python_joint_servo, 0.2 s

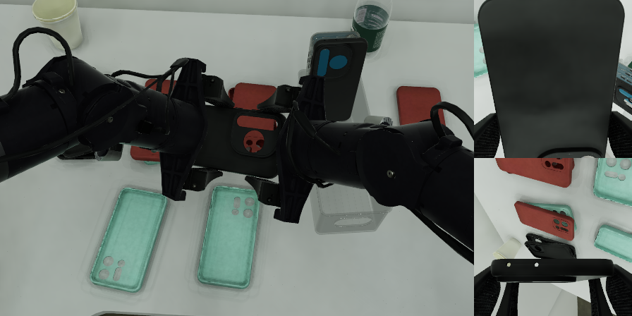R joints 36 89 -60 21 24 107, 324 -37 201, 47 51 -72, -87 11 -49, 79. L joints -38 96 -71 -6 33 -111, 342 23 182, 41 -43 -81, 87 -10 49, 78. Camera 20 -28 691, 50 4 -86, 8 -100 0
right.servo_j([0.630, 1.553, -1.043, 0.372, 0.413, 1.875])
right.gripper.move(0.079)
left.servo_j([-0.669, 1.682, -1.243, -0.113, 0.579, -1.939])
left.gripper.move(0.078)

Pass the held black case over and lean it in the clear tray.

right.gripper.move(0.068)
left.gripper.move(0.100)
